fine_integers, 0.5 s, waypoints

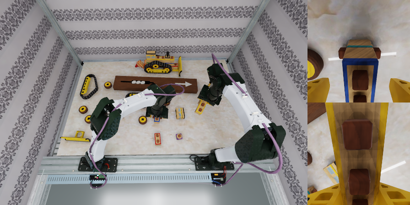R 294 -265 167, 23 5 -97, -48 -86 -15, 31. L 248 -10 67, 1 -1 -100, -11 -99 1, 66. Camera -102 2 848, 49 1 -87, -1 -100 -1
29407,-26487,16703,-29179,7781,-3166,3135,24835,-1044,6699,31291,-1682,218,6566

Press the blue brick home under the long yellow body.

29672,-26659,17183,-29100,7778,-3621,0,25097,-1339,4595,31365,-1691,205,6548
